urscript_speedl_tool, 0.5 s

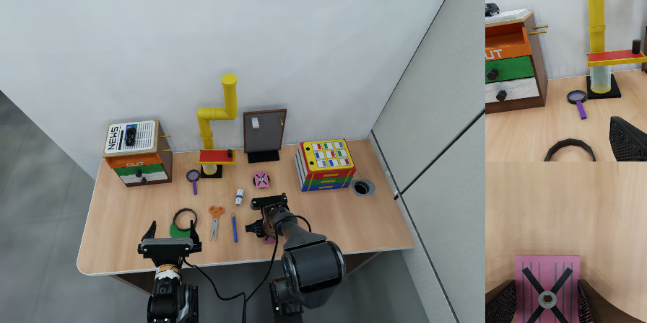R 72 903 322, -1 99 17, 100 0 10, 47. L -214 756 285, -9 24 97, 99 12 6, 99. Camera 916, -2 83 55, 100 2 0

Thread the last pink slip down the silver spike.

speedl(in_tool([0.014, -0.001, -0.037, 0.00, 0.00, -0.01]), a=5) # right
rq_move(148) # right
speedl(in_tool([0.000, 0.000, 0.000, 0.00, 0.00, 0.00]), a=5) # left
rq_move(0) # left
